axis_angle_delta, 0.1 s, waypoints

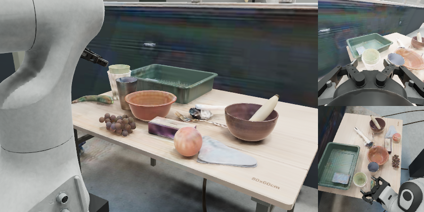R 538 322 149, 69 -52 -50, -60 -80 0, 85. Camera -266 -377 363, 81 47 -35, 50 -87 0

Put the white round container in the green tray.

position: 0.3 -0.2 -4.8; rotation: 0.22 0.87 0.44 0.2
